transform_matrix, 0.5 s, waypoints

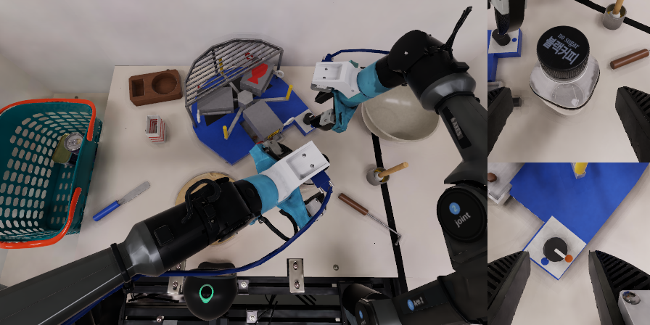R 447 -214 73, 16 33 -93, 96 -25 8, 52. L 260 -143 131, 37 -61 -70, -85 -52 0, 93. Camera 145 -25 588, 30 0 -95, 1 -100 0
right matrix: 0.208 0.964 0.165 0.447 0.911 -0.252 0.326 -0.214 0.356 0.082 -0.931 0.073; gripper: 0.052
left matrix: 0.363 -0.854 0.373 0.260 -0.601 -0.520 -0.607 -0.143 0.712 -0.004 -0.702 0.131; gripper: 0.093

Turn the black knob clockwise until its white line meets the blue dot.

right matrix: 0.214 0.971 0.108 0.445 0.908 -0.238 0.345 -0.205 0.360 0.025 -0.933 0.040; gripper: 0.048
left matrix: 0.360 -0.855 0.373 0.280 -0.604 -0.518 -0.606 -0.176 0.711 -0.007 -0.703 0.087
